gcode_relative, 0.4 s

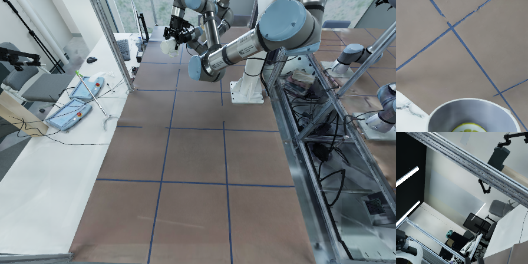R 605 -186 325, 63 78 7, 46 -29 -84, 11. L 583 42 417, 28 39 -88, -81 59 0, 81. Camera 378 1118 1024, 2 -56 -83, -100 -3 0

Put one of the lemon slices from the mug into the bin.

T1 G91 G1 X-37.9 Y79.8 Z25.3 A20.7 B6.3 C7.8 S10.3
T2 G91 G1 X0.0 Y0.0 Z0.0 A0.0 B0.0 C0.0 S66.7
